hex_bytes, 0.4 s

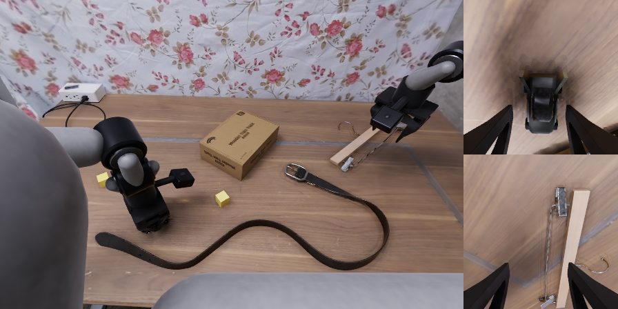R 384 352 430, 7 100 6, -64 0 77, 54. L -176 483 265, -1 100 0, 57 0 -82, 48. Base. Camera 503, 1 71 70, 100 -2 0

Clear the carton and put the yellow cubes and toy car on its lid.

80080080080080080065A7FC801805800800800DEE800800800
